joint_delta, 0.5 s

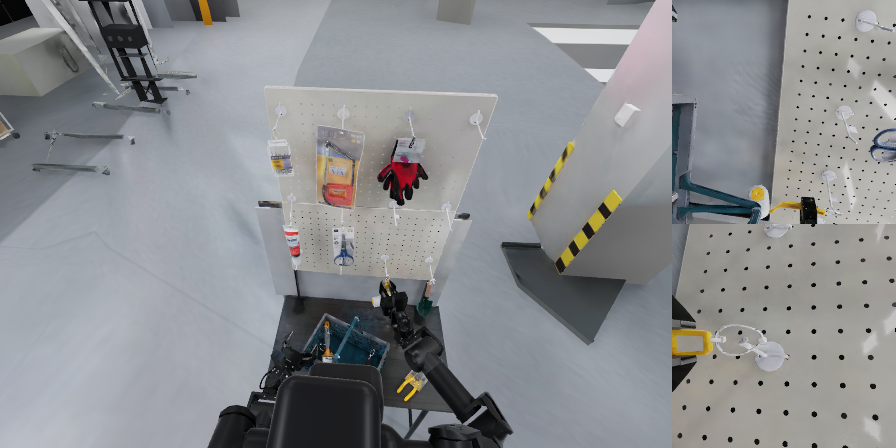R joints -22 -37 39 -100 -43 7 -24, 614 -152 342, 97 23 -9, 24 -97 1, 20. L joints 17 8 -6 -91 13 -18 -23, 450 145 202, 89 -45 3, -45 -89 12, 107. Camera -113 -1 1406, 70 4 -71, 6 -100 0

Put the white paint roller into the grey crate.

R529473495446491506477480
